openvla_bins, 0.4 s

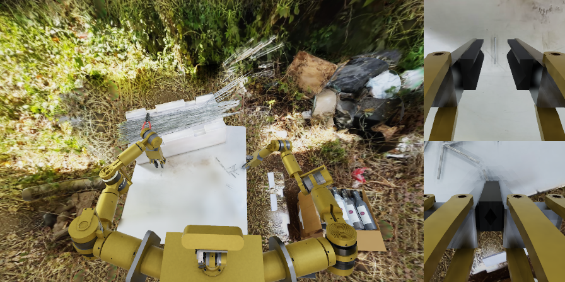R 221 174 1603, -32 40 86, 36 -79 50, 0. L -340 163 1546, 1 54 84, 100 4 -3, 25. Camera 1462, -1 -54 -84

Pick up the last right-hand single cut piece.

127 148 116 128 128 128 0 128 128 128 128 128 128 74
